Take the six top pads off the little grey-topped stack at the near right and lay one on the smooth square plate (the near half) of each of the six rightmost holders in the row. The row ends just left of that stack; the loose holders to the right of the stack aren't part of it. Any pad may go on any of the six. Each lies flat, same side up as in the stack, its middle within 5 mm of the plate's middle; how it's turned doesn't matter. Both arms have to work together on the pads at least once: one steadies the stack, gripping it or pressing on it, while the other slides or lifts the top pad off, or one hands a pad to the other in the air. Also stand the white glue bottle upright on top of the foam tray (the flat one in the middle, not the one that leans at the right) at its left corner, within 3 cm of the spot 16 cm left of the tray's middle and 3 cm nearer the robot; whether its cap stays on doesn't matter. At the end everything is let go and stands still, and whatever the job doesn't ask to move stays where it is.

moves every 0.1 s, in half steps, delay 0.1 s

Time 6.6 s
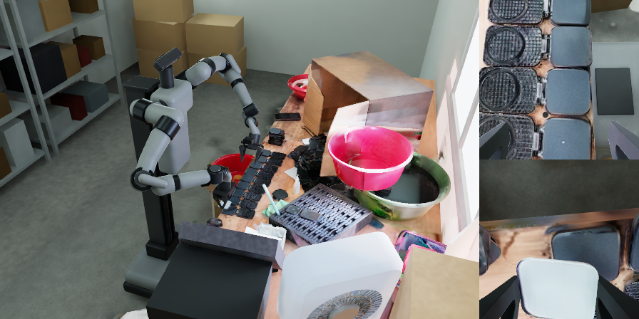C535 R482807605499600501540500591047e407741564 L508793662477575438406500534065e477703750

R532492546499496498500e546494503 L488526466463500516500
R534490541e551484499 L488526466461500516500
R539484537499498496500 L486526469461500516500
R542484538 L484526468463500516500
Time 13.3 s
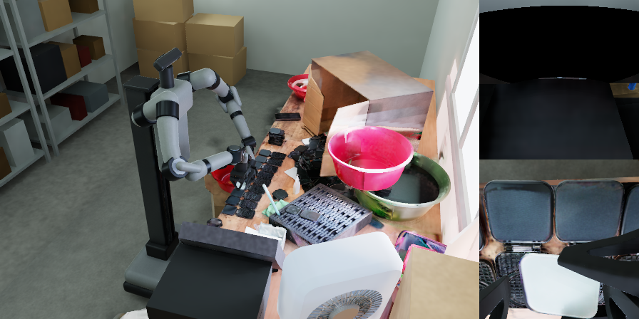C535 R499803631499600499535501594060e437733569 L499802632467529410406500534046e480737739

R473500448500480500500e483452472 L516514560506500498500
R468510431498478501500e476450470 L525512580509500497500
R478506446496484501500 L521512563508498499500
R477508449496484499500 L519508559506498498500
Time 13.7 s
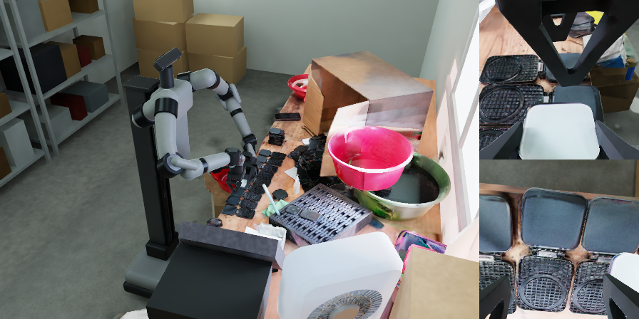C535 R493802624499600501522499598060e434725565 L501804641467532411406500535046e479734742

R473508444497480499500 L521506565506500498500
R465512428496478499500 L524508578508500497500
R479506448497484499500 L520510561508498499500
R484502463497490499500 L517508558506498500500
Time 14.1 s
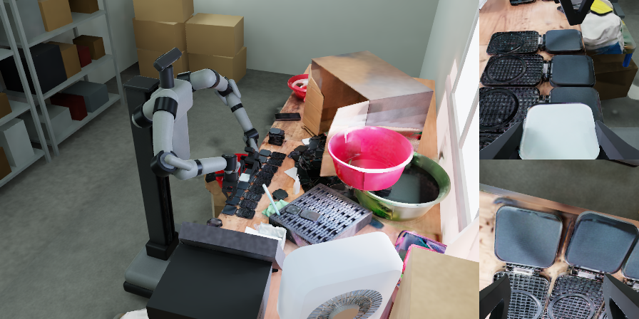C535 R487805614498600501507500600060e429721562 L505805653468536412406500535046e478730745

R487502471499488498500 L518506568506500498500
R483506464497488499500 L523508581509498497500
R487506471498492501500 L518510562508498499500
R485506476498492501500 L516508556506500500500
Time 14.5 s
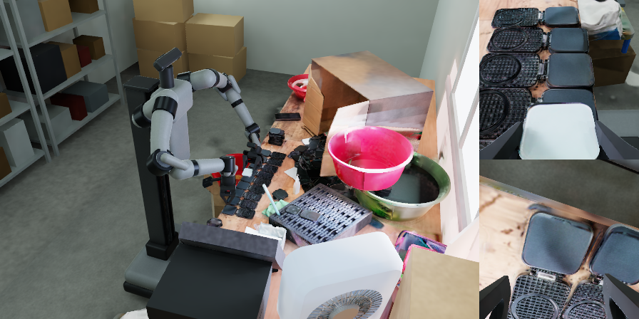C535 R484805608499600500499500600060e426719560 L508806665468540414406500535046e477726748

R485506471498490501500 L517508564506500498500
R480506463498488501500 L522510577508498497500
R486506473498492501500 L516508560506498500500
R475508460498486501500 L509510535
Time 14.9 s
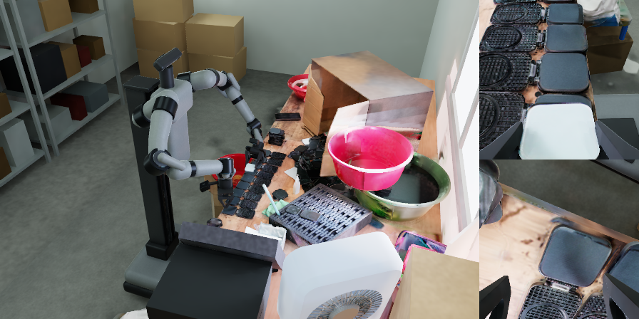C535 R482806604499600500492500600060e423718559 L512807676469544416406500535046e477724749

R466512447500478500500 L506512521502500499500
R459514434498478501500 L504516518
R469512456498486501500 L502510512
R474508469499488503500 L501514508
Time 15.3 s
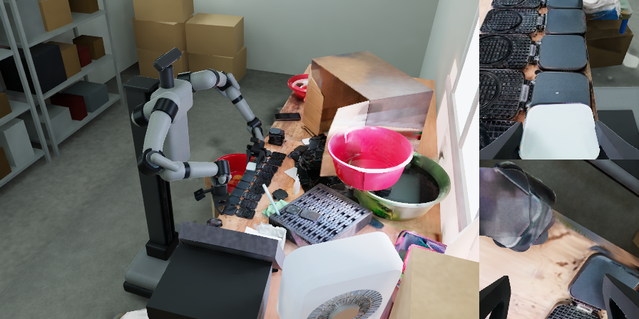C535 R477807594500600500478500598060e418717557 L513809681469545416406500534046e476725749

R478508468498486501500 L500516506
R479506465498488501500 L498516505
R479506471499492503500 L498514505
R485506478498494501500 L500512506
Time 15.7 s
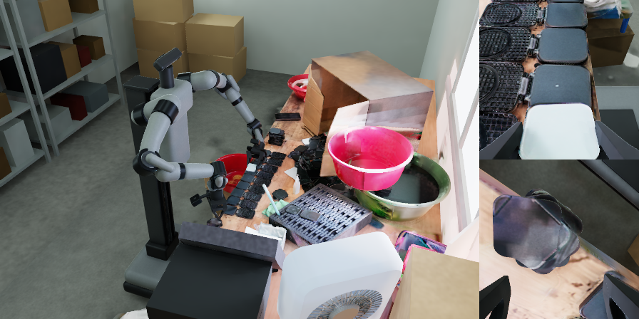C535 R473808589500600501470499595060e414717557 L513812681470544416406500534046e476727749

R489504481498494501500 L500510506
R488504485498494501500 L498510505
R491502486 L498510505
R493502488500496500500 L499508504
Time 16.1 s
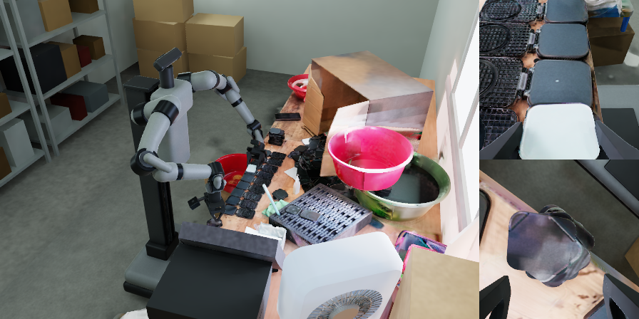C535 R471809586499600500466499594060e413716556 L513813681470544416406500534046e476728748

R493502488 L499506504
R493502486497496499500 L499506504
R493502488 L499508504
R498502494 L498506505
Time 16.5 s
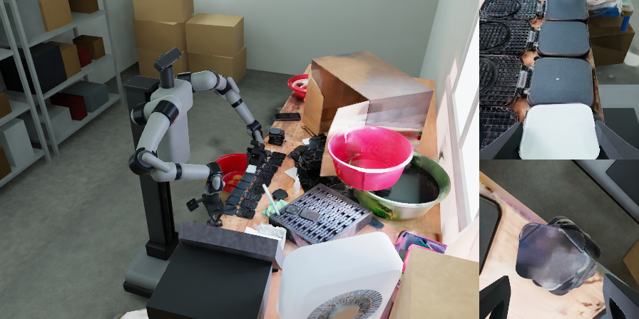C535 R470809584499600500463500593060e412716556 L513814681470544416406500534046e476729748

L498504505
L498502505
L498502505
L498502505
L499502504
L499502504
hold
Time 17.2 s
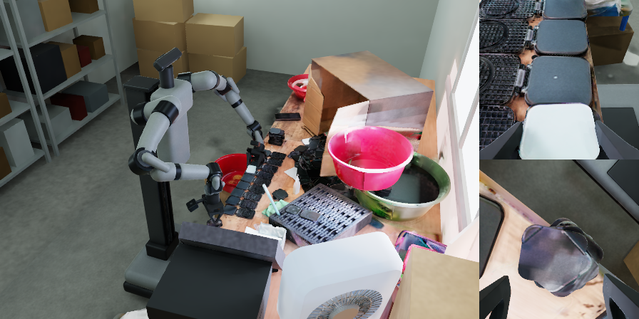C535 R470809584499600500463500593060e411715556 L513814681469544416406500534046e476730748

hold
hold
L502500499502500499514
L500500500502500499512
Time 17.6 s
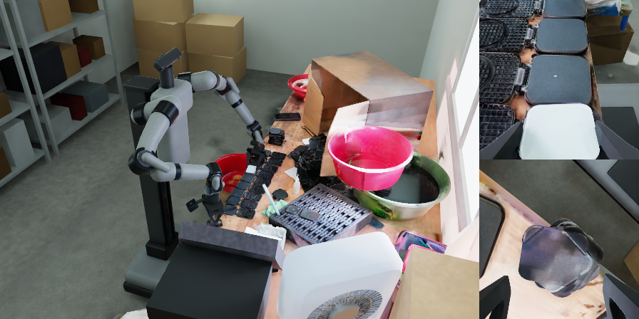C535 R470809584499600500463500593060e411715556 L513815682469544416406500534048e476730748

L502498499500498500507
hold
hold
hold
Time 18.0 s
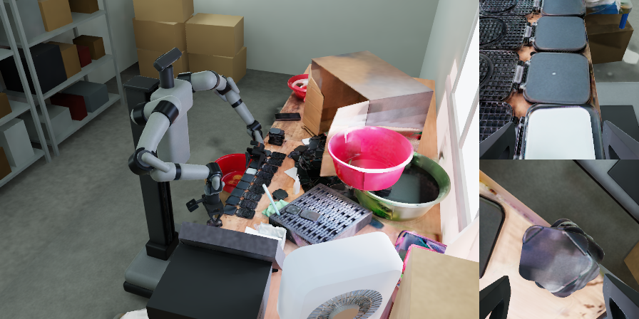C535 R470809584499600500463500593060e411715556 L513815682469545416406500534057e476729748

R499506498500512500500 L504478505
R496510495500526500500 L509458512
R496508495501518502500 L510466511
R496508489498516501500 L515470505
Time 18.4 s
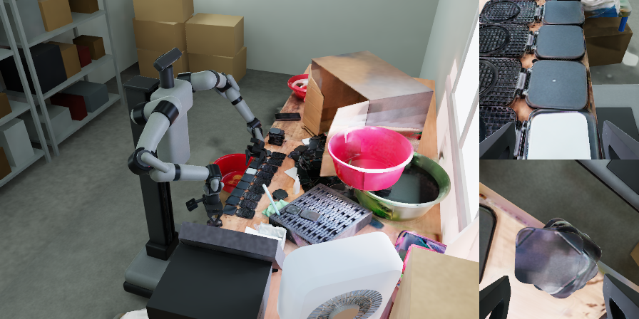C535 R470810584500600500470500595060e411715556 L513811683469545416406500534057e476726749

R500508494500520500500 L512470498
R496510495501520502500 L512468498
R498506494500512500500 L510478503
R499508496 L505484502
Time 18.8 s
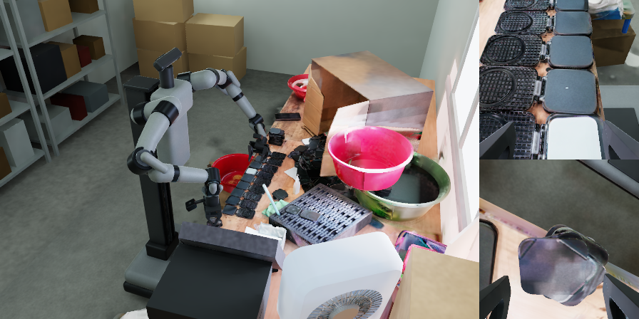C535 R469812583500600500482500598060e410715556 L517805683471545416406501533057e476722750

R497512497 L502486499
R497512499 L506484498
R501510497499502503500 L506484498
R503508501 L502488499
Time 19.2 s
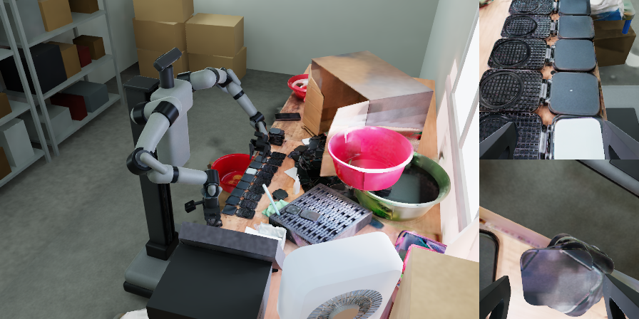C535 R468814583500600500484500599060e410715556 L518803684471545416406501533057e477720751

R503508501 L502488499
R500508500500502500500 L500490500
R500508500 L502488499
R500508500 L500492500
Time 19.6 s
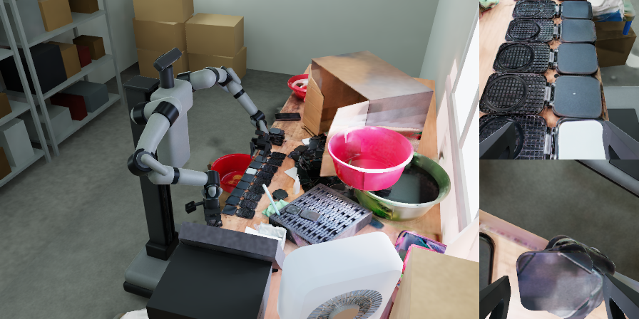C535 R468815583499600500485500599060e410717556 L519800684471545416406501533057e477718751

R502504499 L499494498
L497498499
L496498499
hold
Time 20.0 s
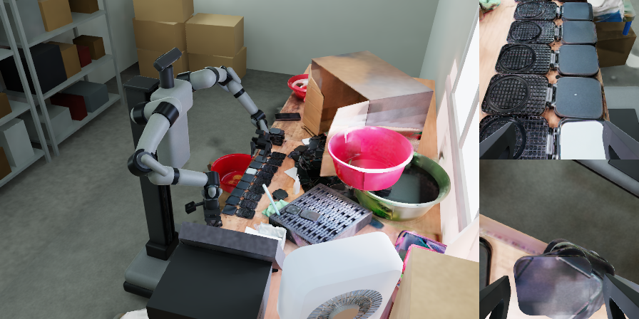C535 R468816583499600500485500599060e410717556 L520800684471545416406501533057e477718751

hold
hold
hold
hold
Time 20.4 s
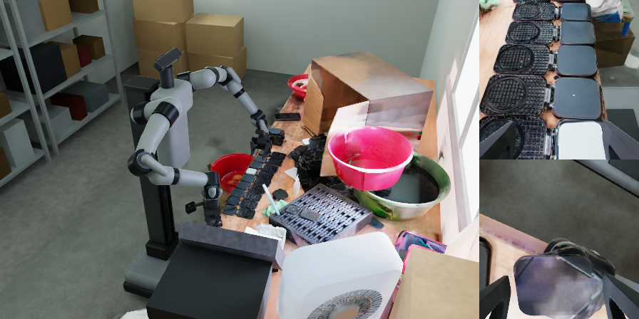C535 R468816583499600500485500599060e410717556 L519799684470545416406500534057e477718751

hold
R502500499500500500483
R500500500500500500483
R500500500500500500492
hold
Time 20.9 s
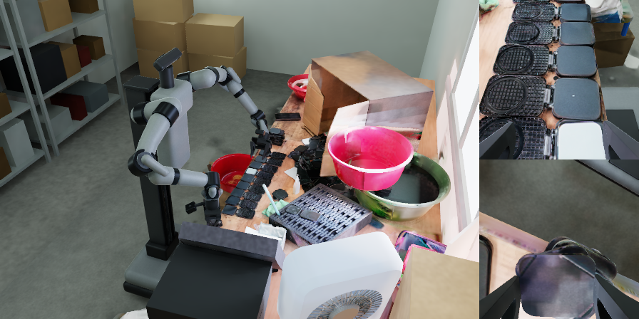C535 R469816583499600500485500599046e411717556 L519799683470545416406500534057e477718751

hold
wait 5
R501486504
R502472506
R509472512500506500500
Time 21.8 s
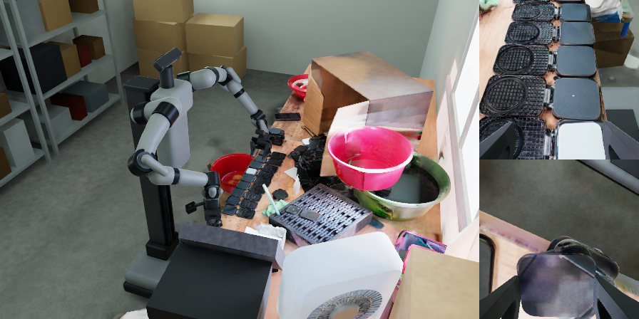C535 R469816583499600500486500599046e411717556 L519799683470545416406500534057e477718751

R512482515500512500500
R523494539502522499500
R538498558502530499500
R534498552502522499500
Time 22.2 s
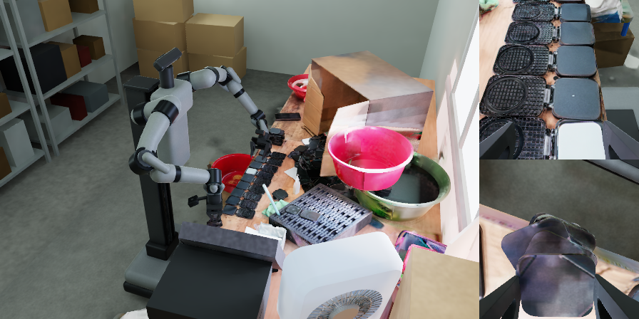C535 R472812588499600499498501600046e412716556 L519799684470545416406500534057e477718751

R535498549501522497500
R538500552500530500500
R530498549502522499500
R530498547502520499500
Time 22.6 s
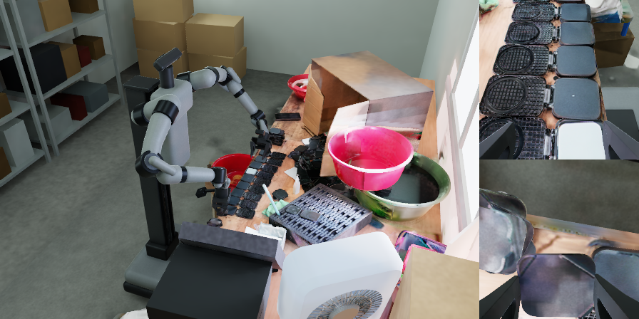C535 R478812596499600499515501599046e416720558 L519799684470545416406500534057e477718751

R526500542500522500500
R528500547502520499500
R519500534503514501500
R510508526503510501500
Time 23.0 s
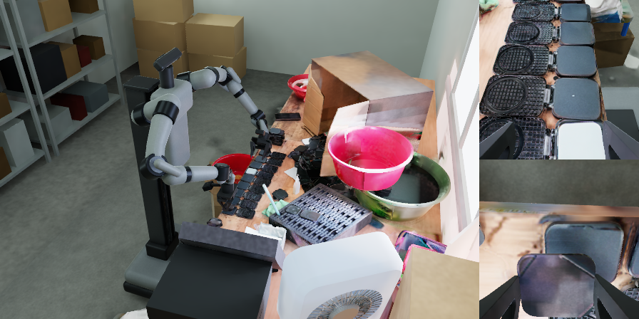C535 R485811605500600499530501595046e420724560 L519799684470545416406500534057e477718751

R505516519503508501500e501528508
R498514513
R499514509
R501514504
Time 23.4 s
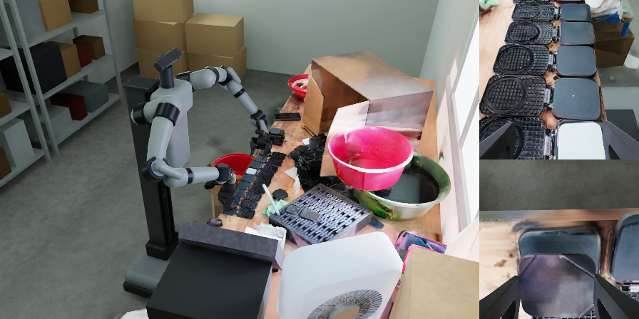C535 R486813608499600500534500594046e421728561 L519799684470545416406500534057e477718751

R501516502
R499514503
R501512504
R502512506
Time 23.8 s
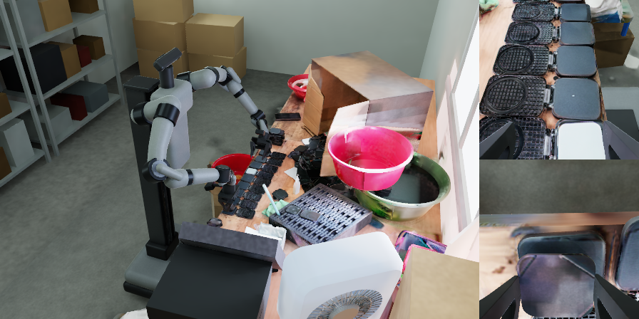C535 R486816608499600499534501594046e421729561 L519799683470545416406500534057e477718751

R502512506
R502510506
R502504506
R504502505
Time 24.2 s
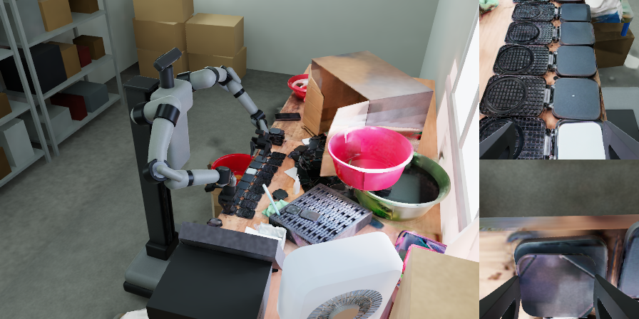C535 R486817608499600499534501594046e421730562 L519799683470545416406500534057e477718751

R503502503
R503502503
R501502504
hold
hold
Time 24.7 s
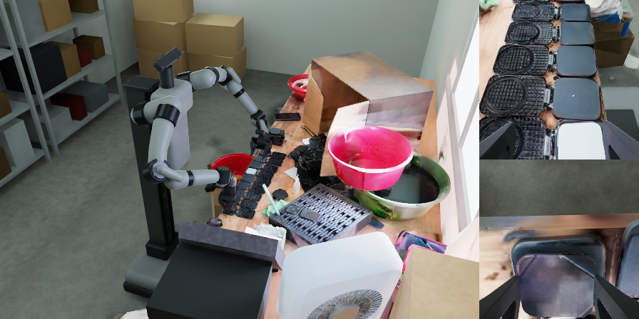C535 R486818608499600500535500594046e421731562 L519799683470545416406500534057e477718751

hold
hold
hold
R500500500500500500515
R500500500500500500515
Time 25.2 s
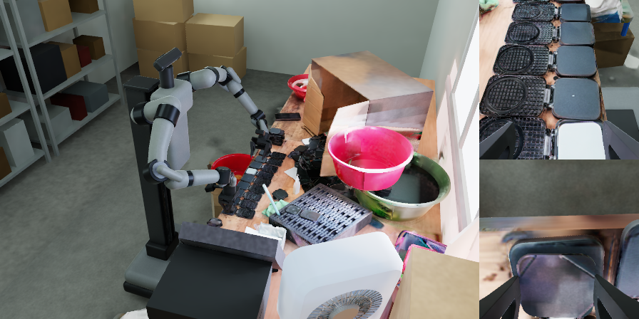C535 R486818609499600500535500594049e421731562 L519799683470545416406500534057e477718751

R500500500500500500510
hold
hold
hold
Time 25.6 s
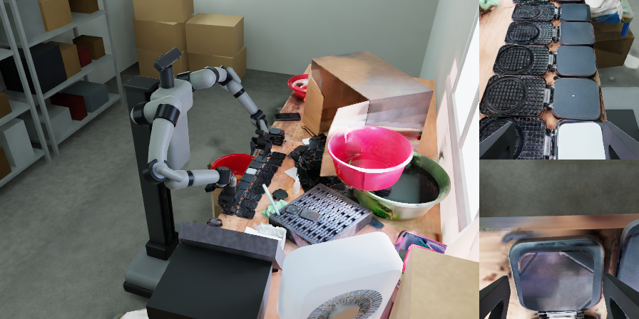C535 R486818609499600500535500594060e421731562 L519799683470545416406500534057e477718751

hold
R499484498 L528500483504488501505
R499470498 L554500468509476501505
R498472494 L550494469506478498500
R498478488 L547494466505478496500
R491482482496502501500 L555502463508472499500
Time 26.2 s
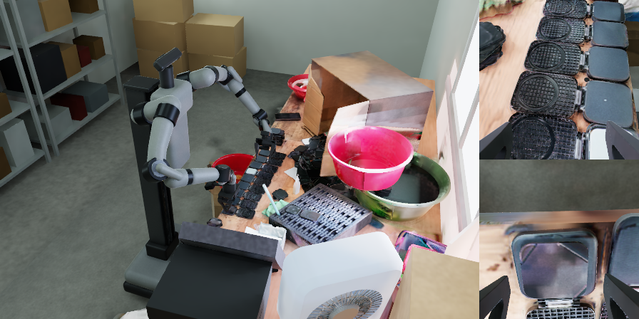C535 R486814609500600501534499594061e421729561 L527799679481550415402498521061e478716750

R494484483 L543498467506478500500
R487488477498504501500 L547494466506478498500
R482490468 L557500464508472499500
R485494471498506501500 L545496466506480500500
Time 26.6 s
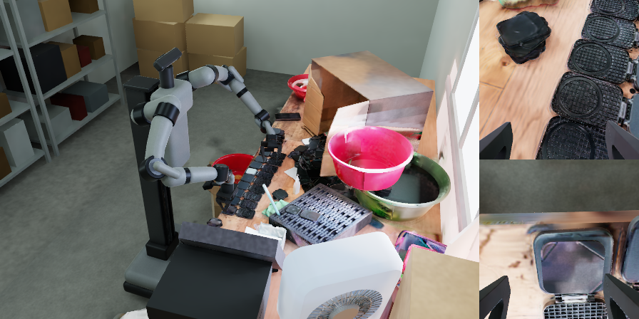C535 R484812605499600500535500594061e419725560 L537800674496555417400498503061e480716749

R484494474 L546494462506480498500
R482490475502504499500 L557500464508472499500
R484492474 L543496467504478499500
R483494470498504501500 L544494463504478499500
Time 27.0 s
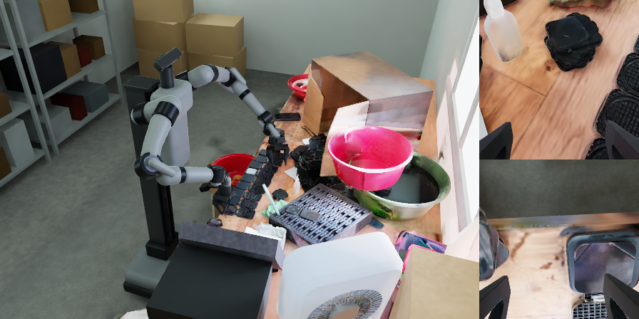C535 R480812599499600500538501593061e415721558 L547800667510560420401498486061e483718746

R480494473500504500500 L559500464508472499500
R482494475 L547496466506478498500
R483496470500504500500 L538496465504484499500
R482494473500504500500 L539504473506486498500
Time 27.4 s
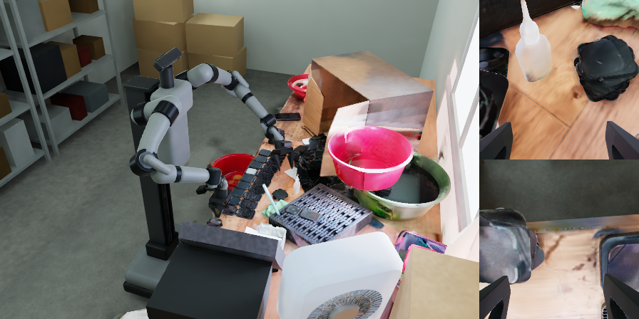C535 R477811595499600500540501592060e412717557 L554800660520562424404498473061e485720742

R484496474 L531502474503490497500
R485496478498504501500 L520500478
R486496480 L516506490
R484496478500504500500 L515506495
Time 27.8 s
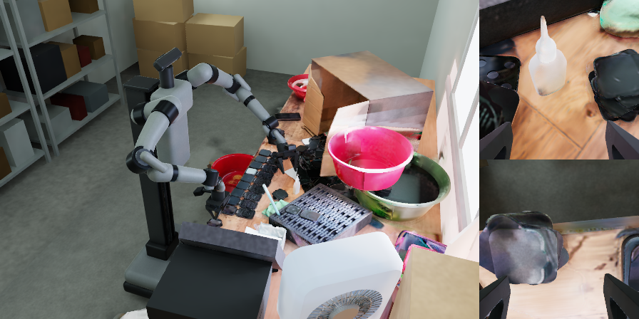C535 R474810590499600500542500591061e409713556 L558801655524564427406499467061e488723738

R487496481 L512504493
R489498487 L513502495
R493498488 L512502498
R494498489 L510502498
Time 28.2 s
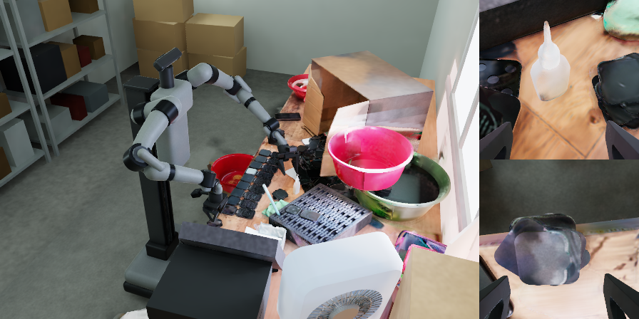C535 R472810587499600500544500590061e408711556 L559802653524564427406499467061e488724736

R492498490 L511502500
R490498491500502500500 L511502500
R490498491 L511502500
R494498494 L509502501
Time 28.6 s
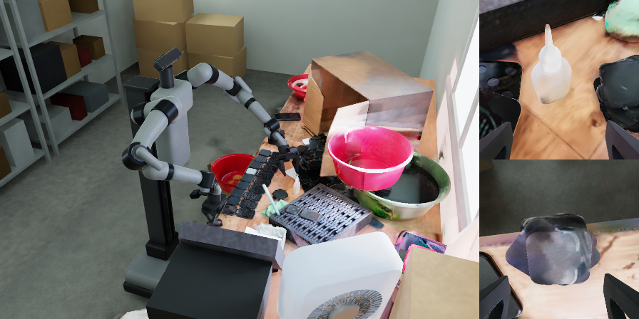C535 R471810585499600500544500590061e407709555 L560802652525564427406499467061e489725735

L509500501
L508500504
L508500504
L508500504
L508500504
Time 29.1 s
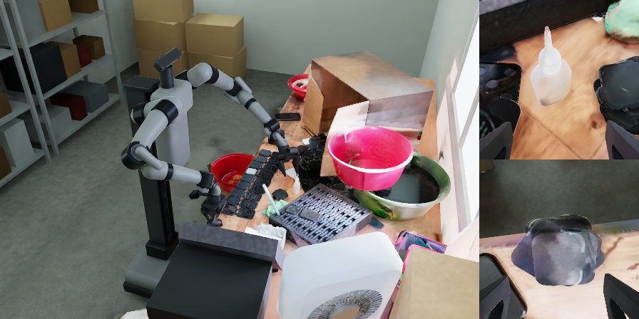C535 R470810584499600500544500590061e406709555 L560802652525564427406499467061e489725735

L506500504
L503500503
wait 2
R501508502 L510516481
R501514504 L517528464
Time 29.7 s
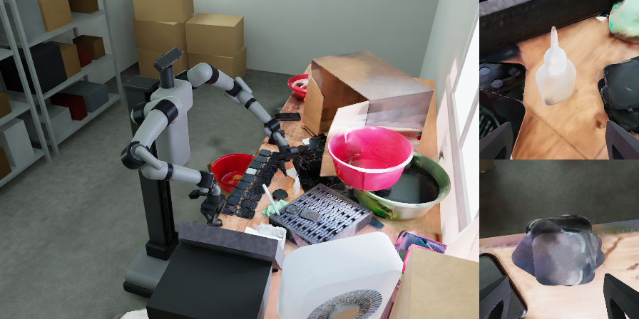C535 R470810584499600500544500590061e406709555 L562803653526565428406500466061e489726734

R502514506 L509526454497500503500
R504516505500498500500 L504520458
R505516502 L504520469
R503516503 L499518475
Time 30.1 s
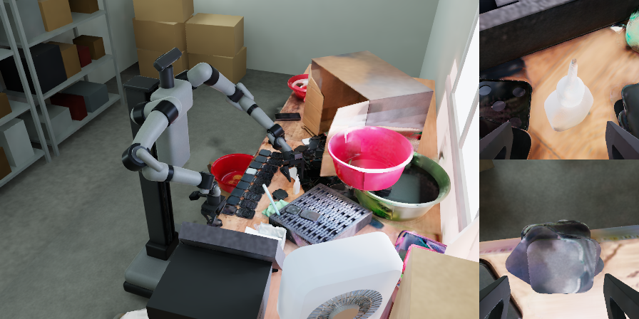C535 R470812585499600500543500590061e407711556 L566806646527564428406501465061e491731728

R503510501 L494512479
R502510499 L496512484
R503510501 L498512488
R502510499 L495510487
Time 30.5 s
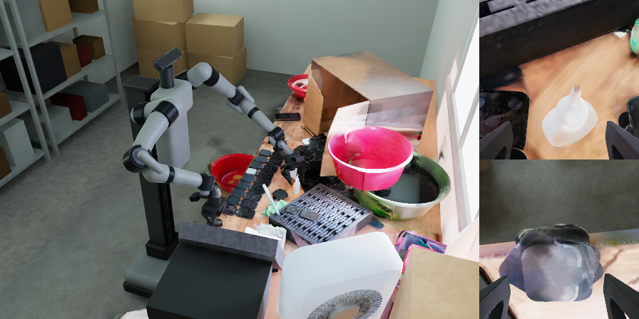C535 R471814585499600500543500590061e407713556 L567808643527564428406501465061e492733724

R500508500 L495510487
R502508499 L496510489
R502508499 L496510489
R503508501 L495508487
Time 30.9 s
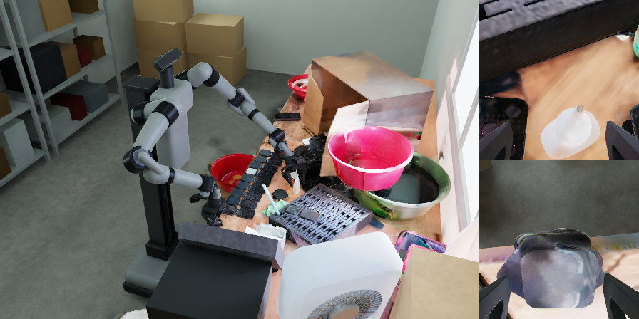C535 R471815585499600500543500590061e407714556 L568809641527564428406501465061e492734722

R502506499 L494508489
R502504499 L494506494
L495504498
L493504498
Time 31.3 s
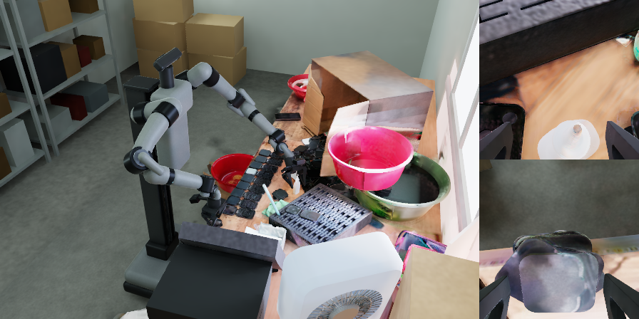C535 R471816585499600500543500590061e408714556 L568810639527564428406501465061e493735721

L493504498
L495504498
L495502498
hold
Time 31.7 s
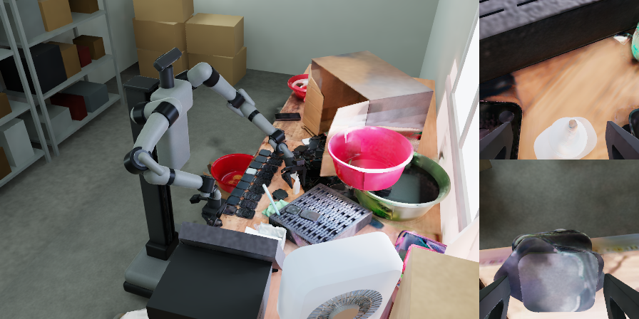C535 R471816585499600500543500590061e408714556 L567811639526564428406500466061e493735721

hold
hold
R500500500500500500482 L500502500500500500494
R500500500500500500482 L500500500500500500494
R500500500500500500492 L499500498500500500489
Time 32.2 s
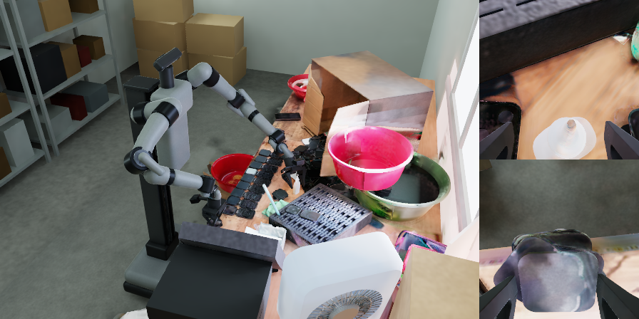C535 R471816585499600500543500590049e408714556 L567811639526564428406500466057e493735721

L500500500500500500489
L500500500500500500489
L500500500500500500489
R500500500500500500506 L500500500500500500489
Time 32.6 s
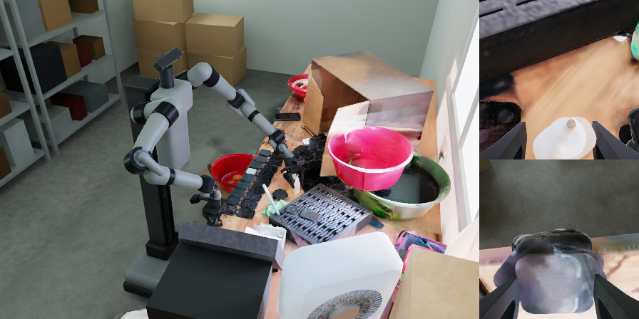C535 R471816585499600500543500590047e408714556 L567811639526564428406500466040e493735721

R500500500 L500500500500500500489
L500500500500500500489
L500500500500500500494
L500500500500500500494
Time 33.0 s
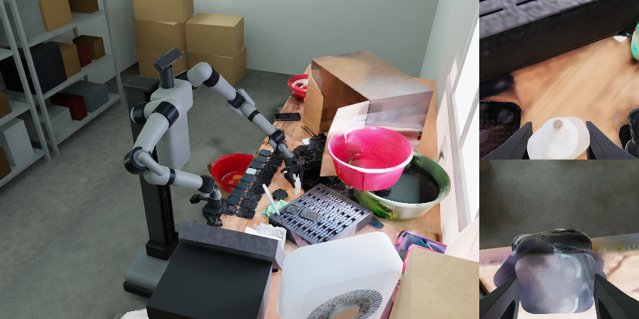C535 R471816585499600500543500590047e408714556 L567811639526564428406500466034e493735721

R501492502 L500470500500500500494
R501482504 L500440500500500500505
R501476502 L507422502
R503478509498496501500 L520426501
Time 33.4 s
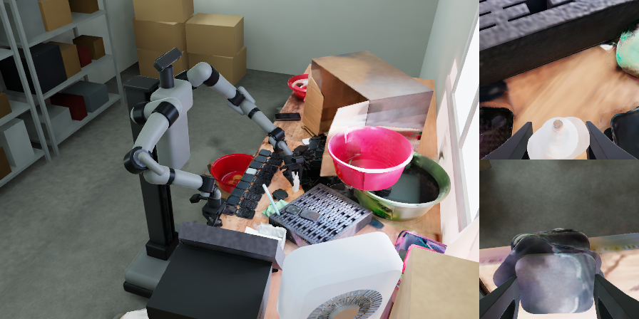C535 R471816586500600500543500590047e408714556 L565807638524565428406498466034e493733723

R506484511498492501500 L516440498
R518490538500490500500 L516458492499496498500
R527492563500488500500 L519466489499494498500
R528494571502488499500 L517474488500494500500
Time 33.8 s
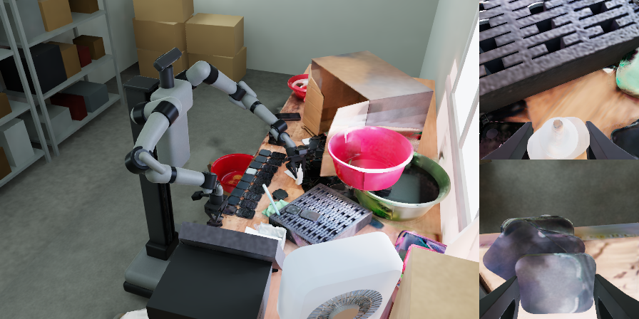C535 R474813589500600499539501592047e409715556 L568795638526565428406499465034e494727725

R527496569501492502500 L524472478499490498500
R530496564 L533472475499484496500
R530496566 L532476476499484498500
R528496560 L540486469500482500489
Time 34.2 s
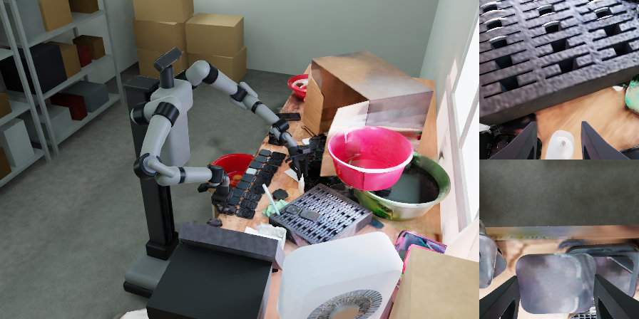C535 R480813603500600500534500594047e415723559 L572791634532565431409500458028e496728721

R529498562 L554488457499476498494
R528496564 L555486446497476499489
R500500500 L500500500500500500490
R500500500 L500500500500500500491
